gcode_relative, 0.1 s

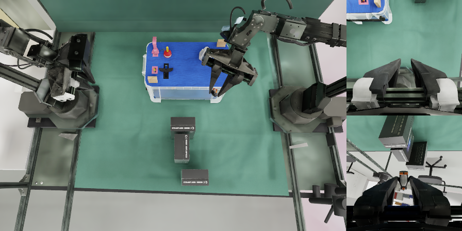R -40 -87 287, -52 35 -78, -30 -93 -21, 23. L -34 274 313, 0 -43 -90, -100 -1 0, 17. Camera -302 24 873, 30 2 -95, 2 -100 -1

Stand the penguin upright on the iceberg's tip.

T1 G91 G1 X11.3 Y1.7 Z-1.2 A-0.4 B2.2 C-1.7 S0.0
T2 G91 G1 X0.0 Y0.0 Z0.0 A0.0 B0.0 C0.0 S17.4
